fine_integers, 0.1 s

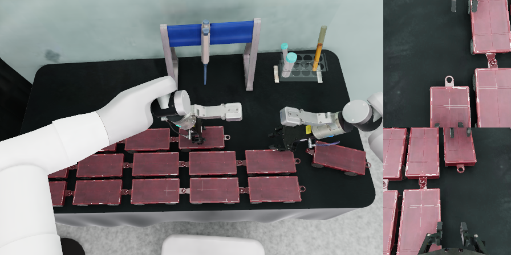R 450 -184 76, 1 68 -73, 100 0 1, 30. L 471 42 74, 10 -28 -96, -99 -6 -9, 31. Camera 142 2 886, 39 8 -92, 5 -100 -7
44969,-18419,7650,-17775,-17918,-7174,3034,47068,4217,7400,21600,-20593,4070,3107

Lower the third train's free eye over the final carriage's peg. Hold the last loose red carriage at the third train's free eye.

44203,-22142,7387,-18136,-17772,-7049,3126,47087,2358,7495,21682,-20717,4185,3158
